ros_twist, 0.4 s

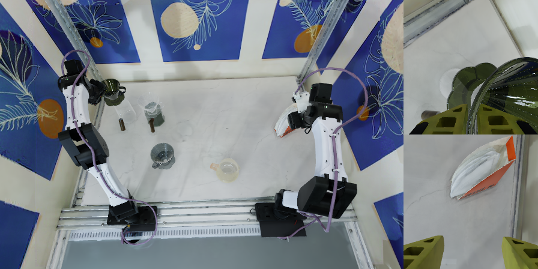R 304 -387 235, 49 -14 -86, 11 -97 22, 47. L 486 455 226, 56 5 -83, 70 -56 44, 6. Camera -187 -2 971, 51 1 -86, -2 -100 -3

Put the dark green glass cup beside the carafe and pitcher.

right_twist: {linear: {x: 0.000, y: 0.000, z: 0.000}, angular: {x: 0.00, y: 0.00, z: 0.00}}
right_gripper: {position: 0.048}
left_twist: {linear: {x: 0.000, y: -0.049, z: 0.016}, angular: {x: -0.03, y: -0.15, z: -0.17}}
left_gripper: {position: 0.000}
